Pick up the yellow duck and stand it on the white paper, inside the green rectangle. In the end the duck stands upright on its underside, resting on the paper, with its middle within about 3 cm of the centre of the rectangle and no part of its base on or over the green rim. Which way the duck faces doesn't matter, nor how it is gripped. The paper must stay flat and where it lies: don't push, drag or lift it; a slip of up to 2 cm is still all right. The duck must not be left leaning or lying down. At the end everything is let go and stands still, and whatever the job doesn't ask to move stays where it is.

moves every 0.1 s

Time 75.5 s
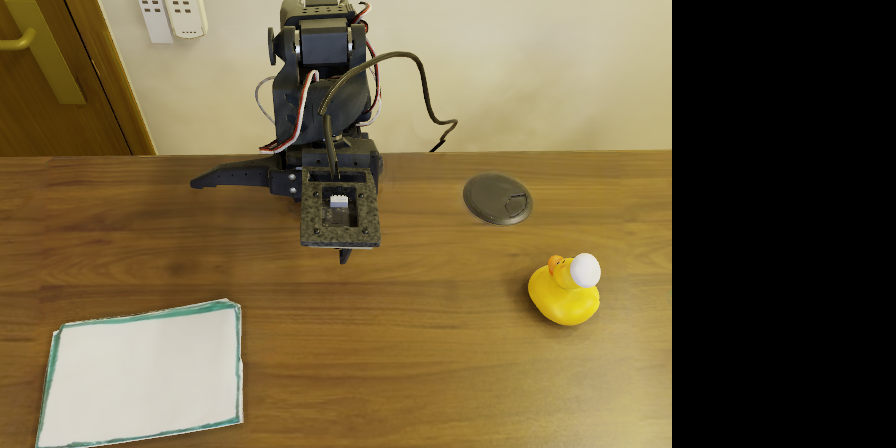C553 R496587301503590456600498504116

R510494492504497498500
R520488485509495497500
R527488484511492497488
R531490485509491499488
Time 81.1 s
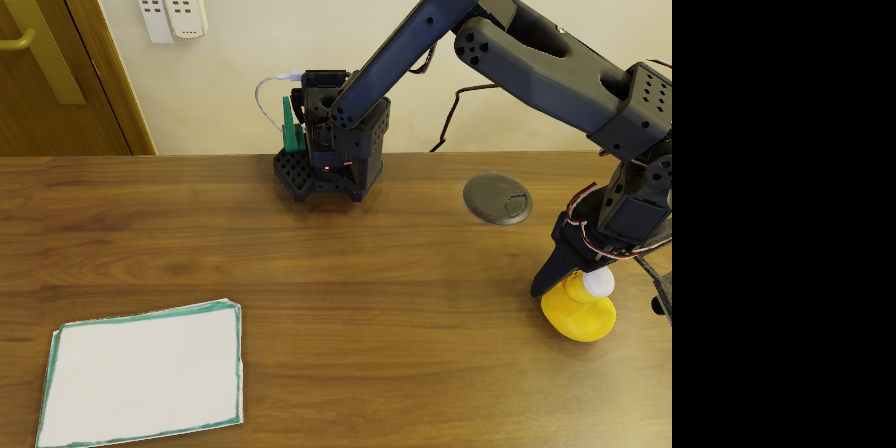C553 R548595302496600497590505544027

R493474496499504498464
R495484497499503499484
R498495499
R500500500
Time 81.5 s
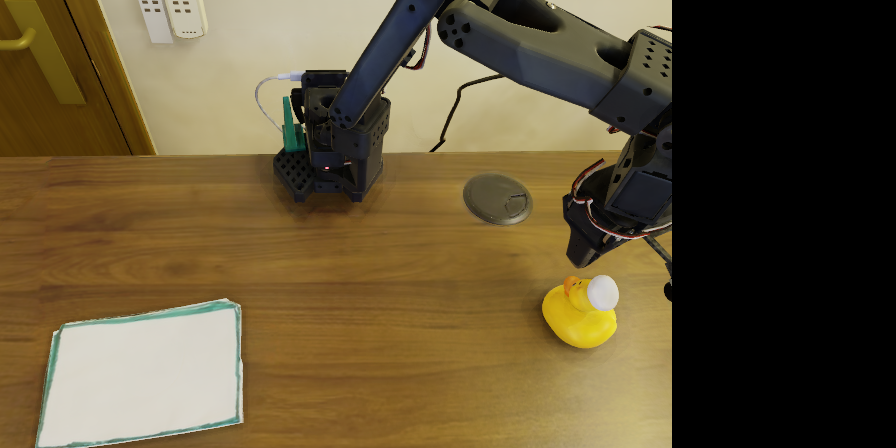C553 R547590301498600496591503542000

hold
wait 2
R502494500499499499519
R503489500499498498519
R507487499498497497540
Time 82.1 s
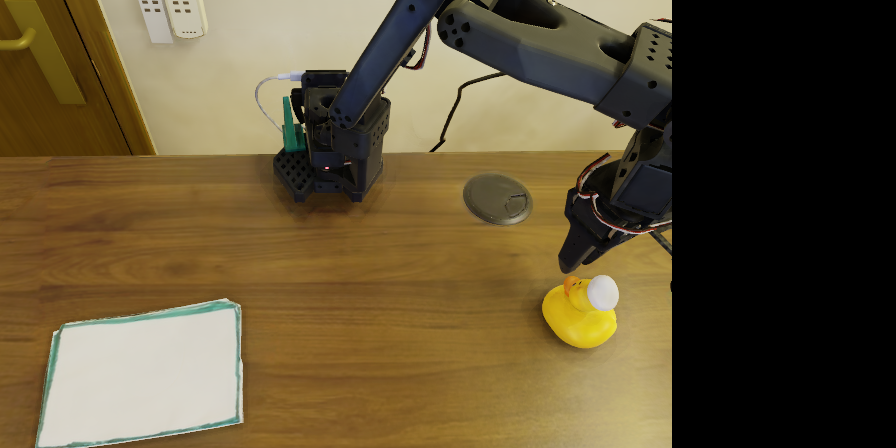C553 R547588301499600496591503542021

R510485498498498496535
R511489496498498497540
R510493496499498498538
R508497496499499499526
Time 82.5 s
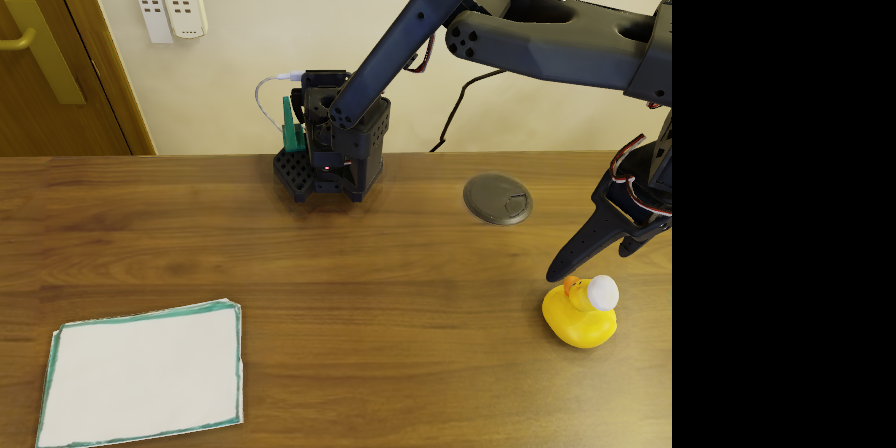C553 R552582298505600493591498542073

R505498498499499499512
R504500498
R504501497500499499500
R505501495
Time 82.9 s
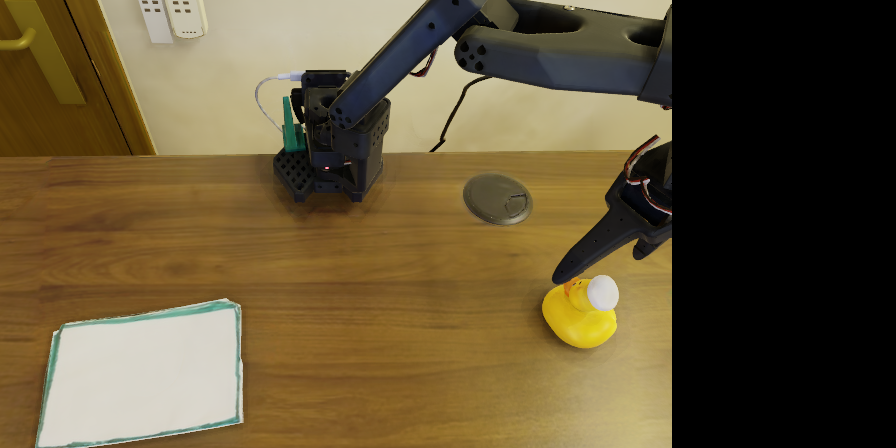C553 R554582297507599492591497542080

R506500495499499498500
R505500496
R502501497
hold
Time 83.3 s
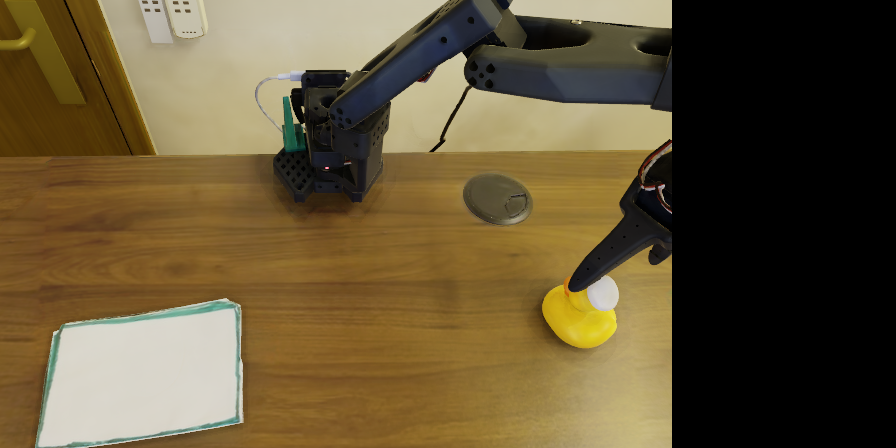C553 R556582296509599491590496543080

hold
hold
R500511499501500502500
R499522499502500505500
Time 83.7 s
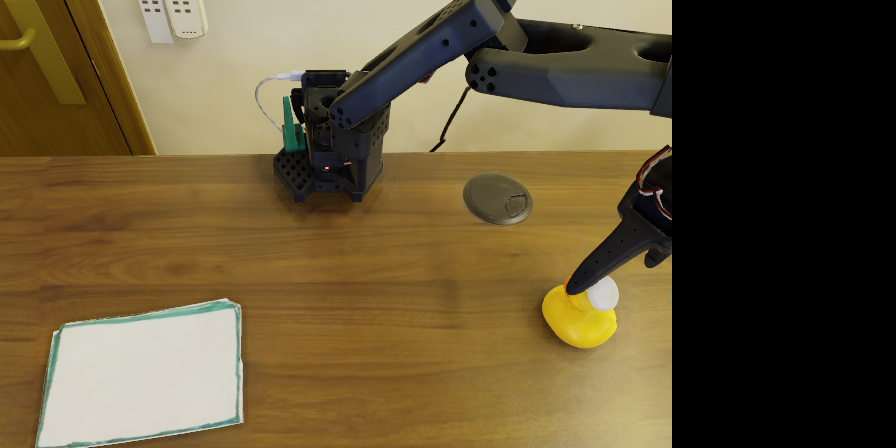C553 R556584296507599492590498543080

R499526498503500506500
R498525498503500505500
R499516498
R499512499501501501500
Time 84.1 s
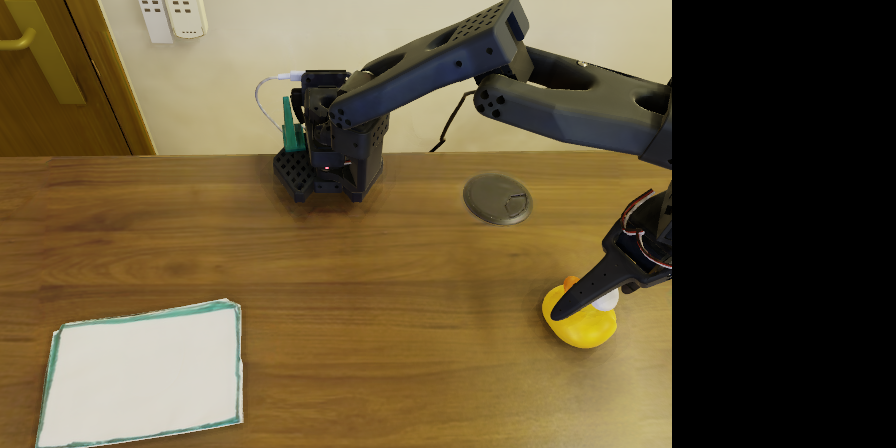C553 R556592296501600495590501544080

R499513499
R499510499
R499508499
R499508499
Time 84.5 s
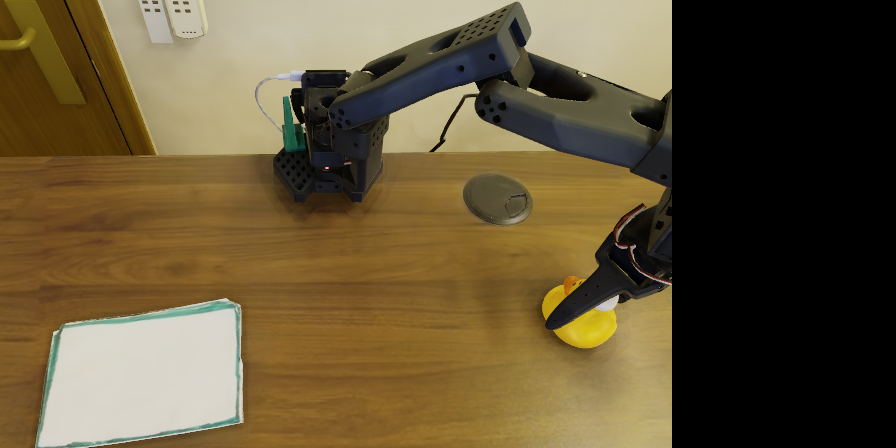C553 R556596296501600495590502544080

R499507500
R496503498501500501493
R494501497500500501493
R493500496500501500487
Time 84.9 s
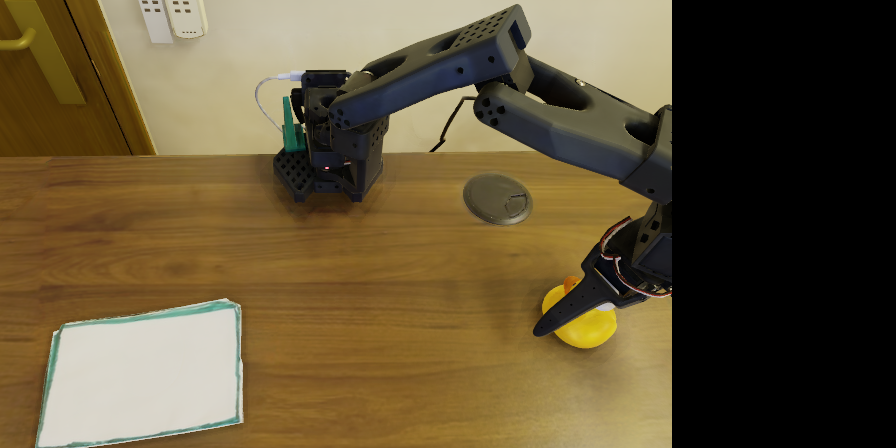C553 R553599295497600497590504543074

R494499495500500499487
R496499496500500499489
R499499498500500499487
R500500499500500499487
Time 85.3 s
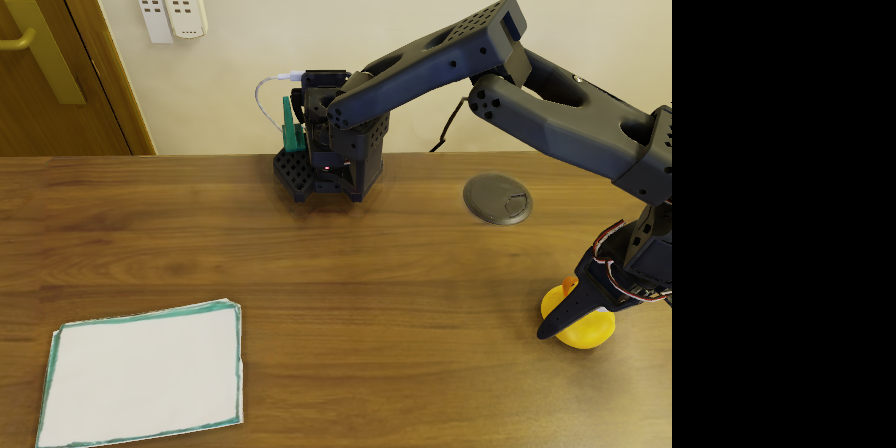C553 R552599295498600497590504543056

R500499499500500499487
R500499499500500499487
R501499499500500499487
R500500500500500500487
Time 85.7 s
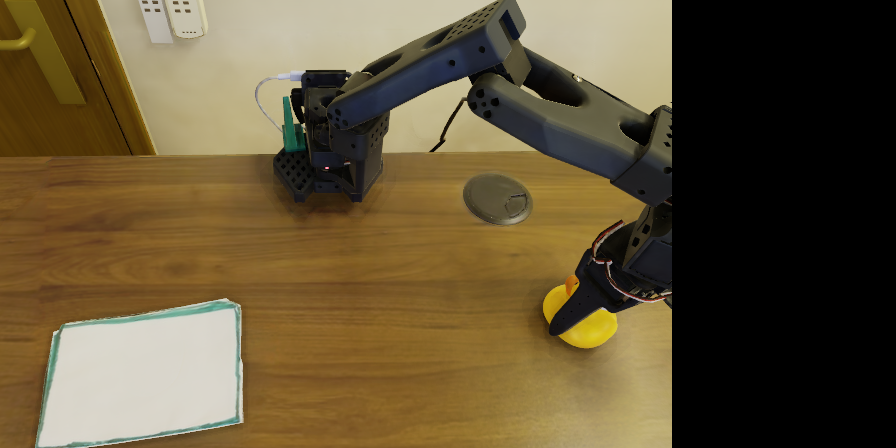C553 R552598294498600497590503543042

R500500500500500500487
R500500500500500500487
R501500500500500500493
R500500500500500500493
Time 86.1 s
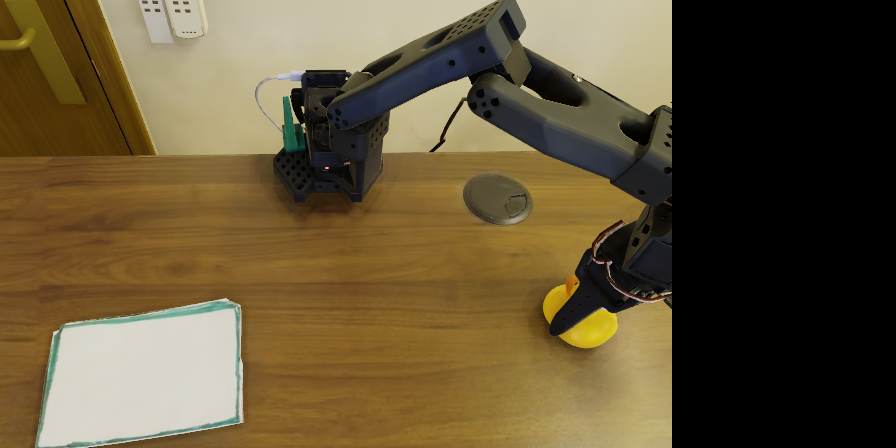C553 R552598294498600497590503543042

R500500500500500500493
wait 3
R499495500
R499490500
R498486500
R497483499500501500490
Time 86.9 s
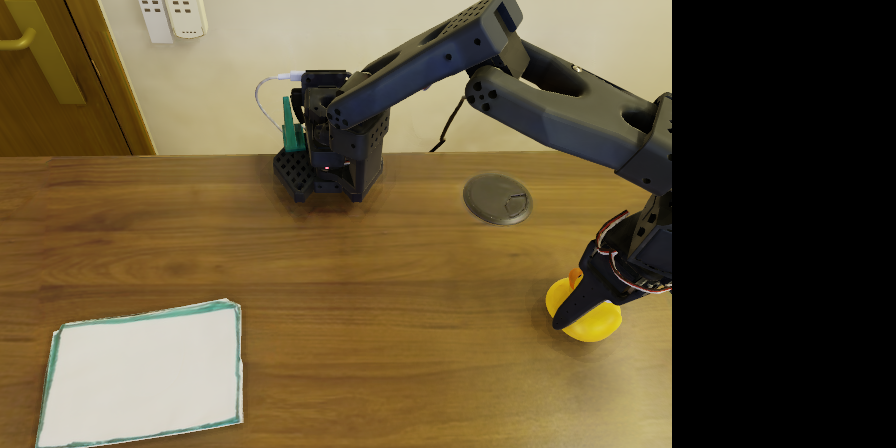C553 R551595295498600497590504543042

R495482498500503499490
R494483498500503499490
R495489499
R497497500
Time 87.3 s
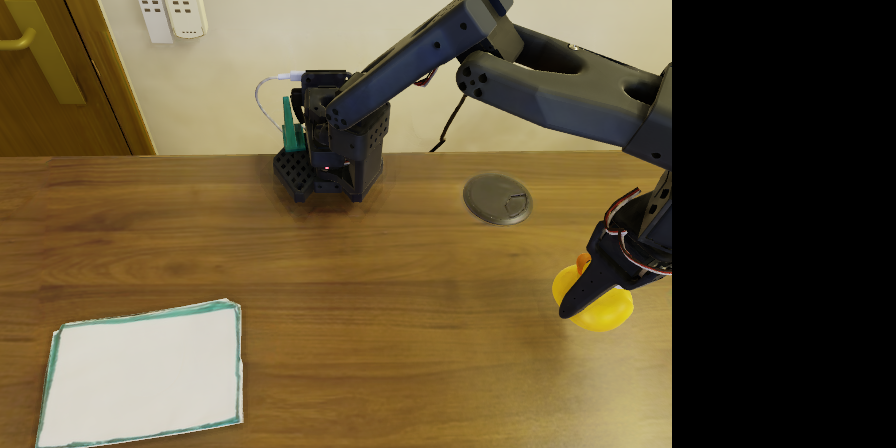C553 R550589294500600496591502542042

hold
hold
hold
R486497494500506500490
R472495488501511500490
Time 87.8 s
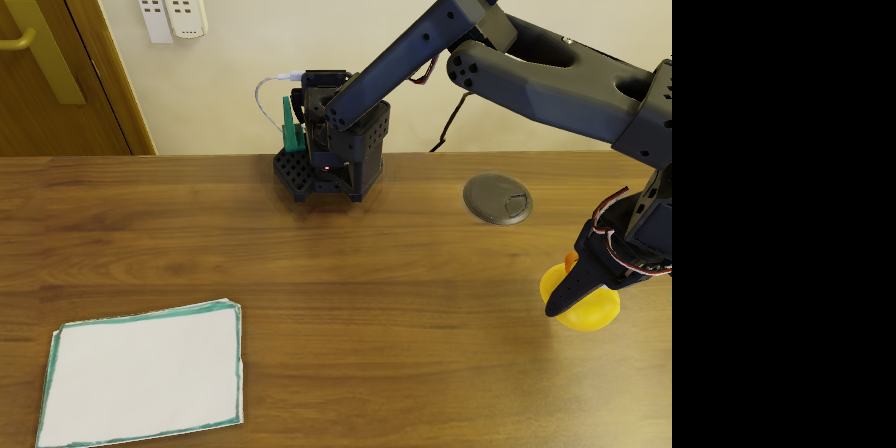C553 R546589293498600497593503536042

R478497490500508500490
R478498492500508499490
R471497490500511499490
R469496488500513499490
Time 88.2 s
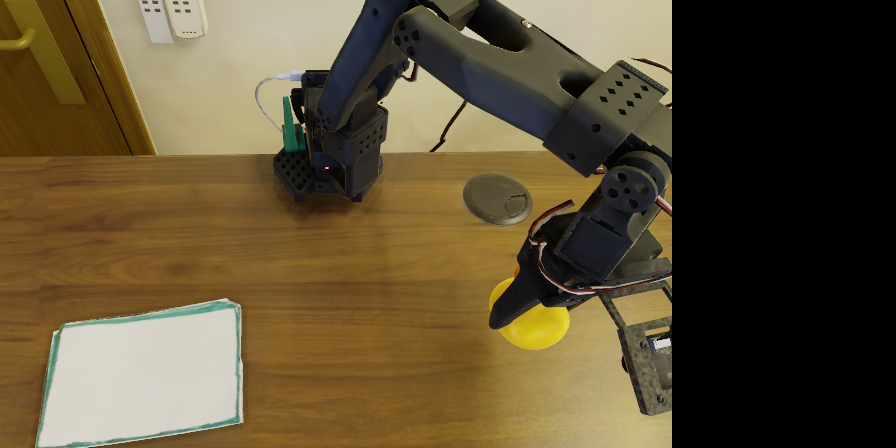C553 R534587288498600498598502521042

R470497490500513500490
R468497489500515499490
R474498492500512499490
R474498492500512499490
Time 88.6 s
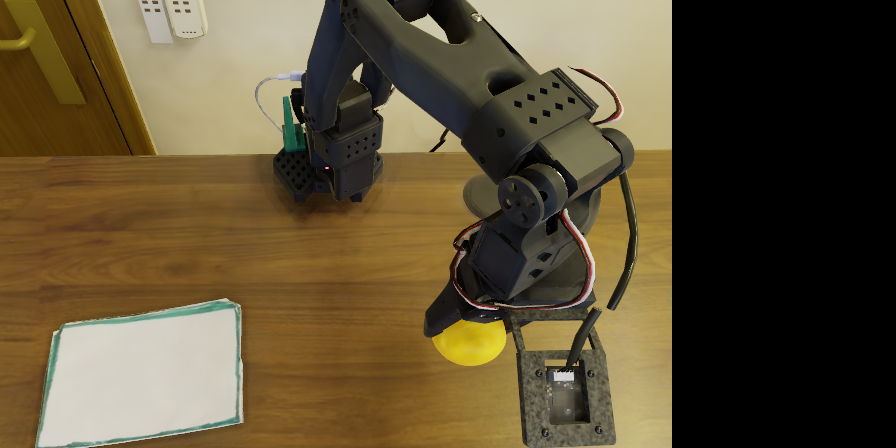C553 R522586285499600499600501502042

R469498492500515499490
R476499494500512499490
R477499495500511499490
R470499493500515499490
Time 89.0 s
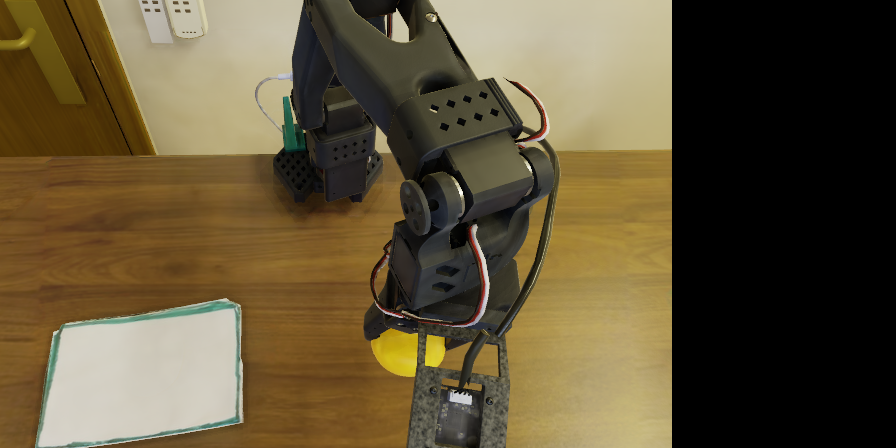C553 R511585282499600499598500482042

R477499495499512499490
R478499496500511499490
R470499494499515499490
R478499496499511499490
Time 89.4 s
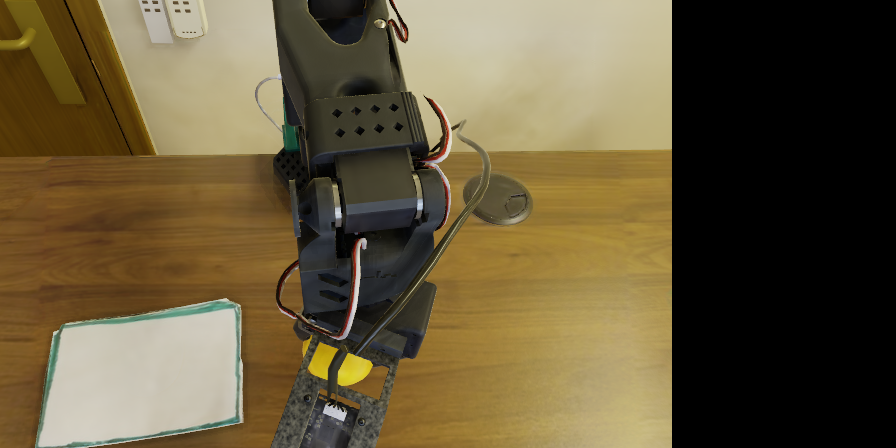C553 R500585280500600500593500463042

R479499497500511500490
R470500496499515499490
R476501497499511500490
R477501497500510500490
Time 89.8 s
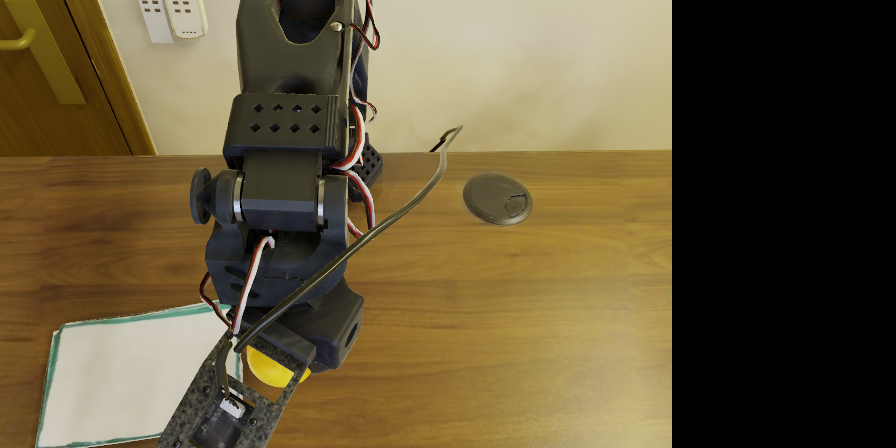C553 R490585279501600498585498447042

R469501496500514500490
R475502498500512500490
R476503499500511500490
R469505500500513500490
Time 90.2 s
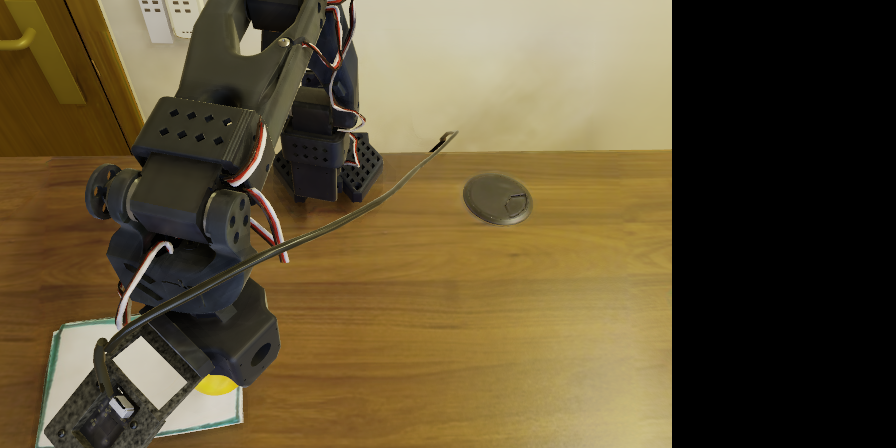C553 R478586278500600496573497432042

R470505500500512500490
R472508500500510500490
R474511500500509500490
R477511501501509500490
